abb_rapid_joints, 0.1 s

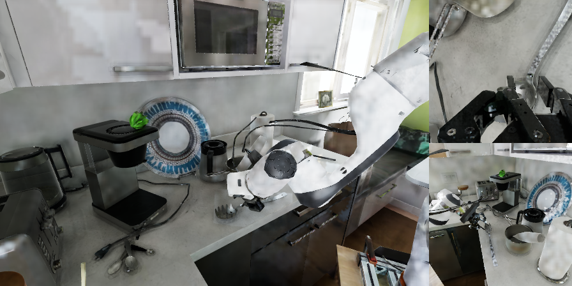R joints -13 -10 9 -149 -74 152 -15, 509 -88 77, 45 -51 -73, -82 10 -57, 35. Camera 305 525 540, 42 -84 -35, -90 -44 -2
MoveAbsJ [-12.8,-10.5,8.7,-148.8,-74.5,152.1,-14.7], vmax, fine, tool0;
g_MoveTo 35.1;

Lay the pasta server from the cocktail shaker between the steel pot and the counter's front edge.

MoveAbsJ [-9.5,-22.0,8.4,-153.5,-63.4,148.9,-24.9], vmax, fine, tool0;
g_MoveTo 35.6;
